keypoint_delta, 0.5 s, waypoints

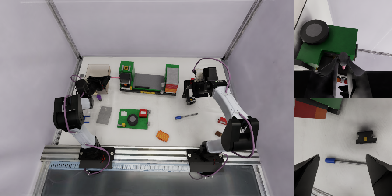R 254 818 489, -32 82 47, 94 24 24, 89. L -259 810 615, 36 17 92, 2 -98 18, 16. Camera 956, 0 87 50, 100 1 0

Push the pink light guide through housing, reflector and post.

R500500500500500500500500500 L508500499497517498498486504
